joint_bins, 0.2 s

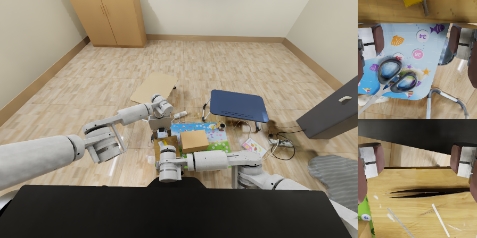R joints 135 -110 -6 71 47 -87 83, 261 32 21, -1 -1 -100, -17 99 -1, 101. L joints -132 -109 148 -36 -27 76 119, 568 130 26, 1 0 -100, -18 98 0, 102. Torso joints 39. Base. Camera 65 -3 962, 59 0 -80, 2 -100 2

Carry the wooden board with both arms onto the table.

127 128 126 127 127 130 128 255 127 125 127 137 127 122 130 253 128 128 128 128
